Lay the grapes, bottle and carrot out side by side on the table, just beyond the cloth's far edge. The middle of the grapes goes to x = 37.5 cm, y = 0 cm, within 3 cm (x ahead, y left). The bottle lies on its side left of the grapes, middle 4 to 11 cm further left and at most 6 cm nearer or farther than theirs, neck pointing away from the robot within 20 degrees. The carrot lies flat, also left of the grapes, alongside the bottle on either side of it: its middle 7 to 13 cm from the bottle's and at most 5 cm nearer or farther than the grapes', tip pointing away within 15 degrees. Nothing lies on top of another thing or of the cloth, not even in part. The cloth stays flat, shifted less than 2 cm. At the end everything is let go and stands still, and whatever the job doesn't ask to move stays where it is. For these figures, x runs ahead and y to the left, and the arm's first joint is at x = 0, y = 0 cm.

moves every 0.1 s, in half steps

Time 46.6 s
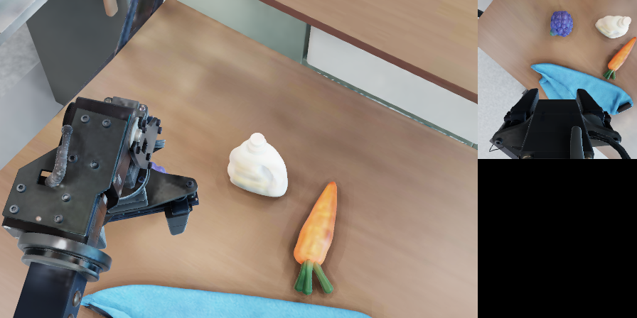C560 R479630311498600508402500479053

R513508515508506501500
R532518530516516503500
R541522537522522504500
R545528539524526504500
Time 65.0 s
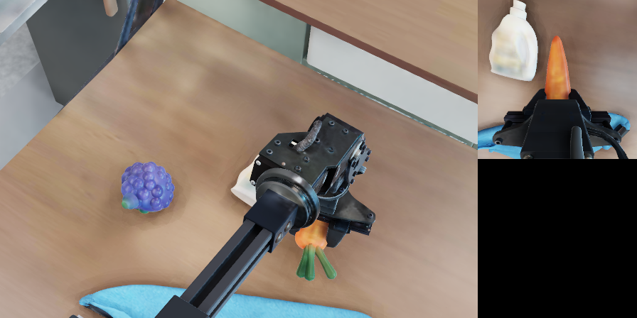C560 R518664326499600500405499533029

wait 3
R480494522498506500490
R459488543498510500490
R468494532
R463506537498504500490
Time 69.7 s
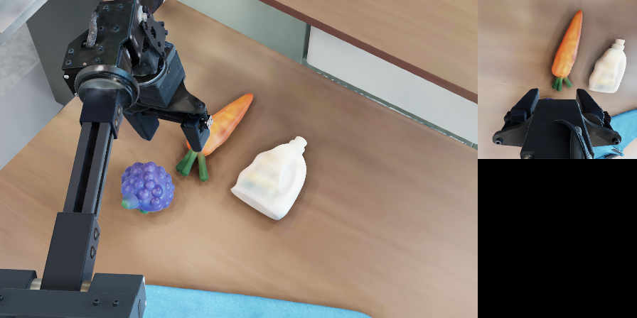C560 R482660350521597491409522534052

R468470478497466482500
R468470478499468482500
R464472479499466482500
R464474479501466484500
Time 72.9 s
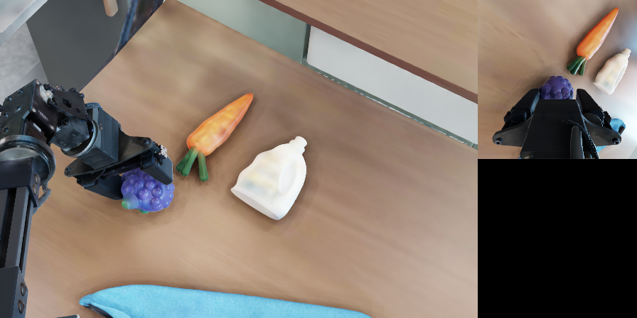C560 R475666340546589504411546494053

R508518499
R508512499
R506510500
R504506500
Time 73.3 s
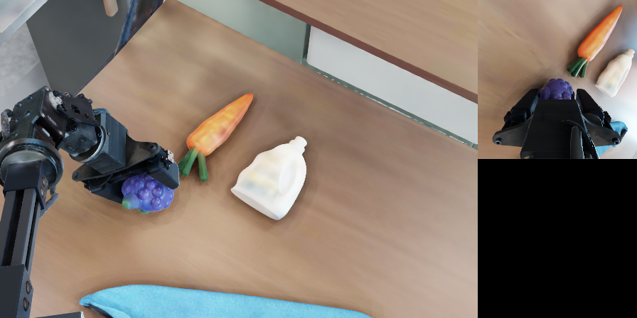C560 R476668340546589504411546494053

R500502500
R500500500500500498460
R500500500500500498460
R500502498498500500460
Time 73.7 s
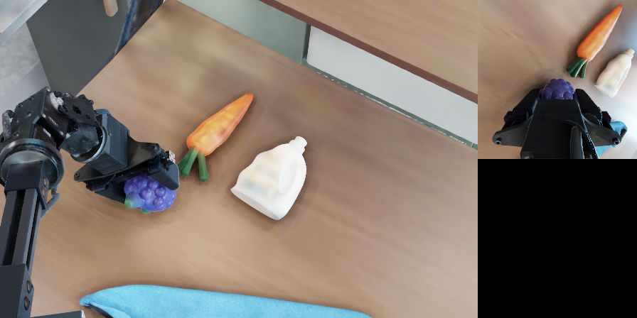C560 R477669340546589504412547494049

R498500498498500500460
R498500500500500500460
R494478502
R492454501500498502490
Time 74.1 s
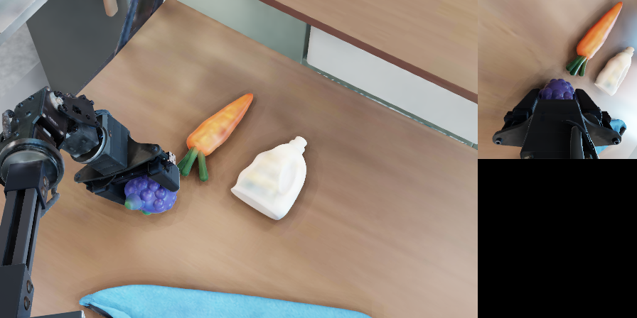C560 R477668339547588502412547493049

R492444503
R494440504
R496458502506498502490
R496478502
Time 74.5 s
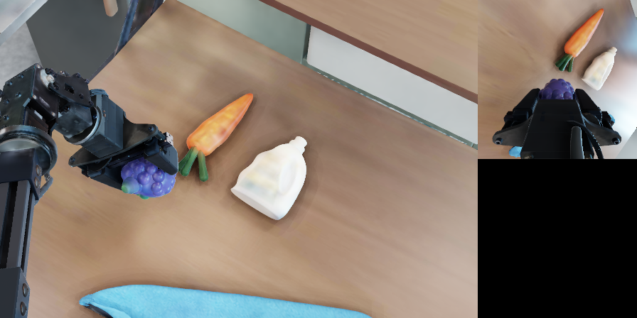C560 R477661340548588502413548493049

R496490500
R496490500
R496490500
R496490500
R496492500
R498496500
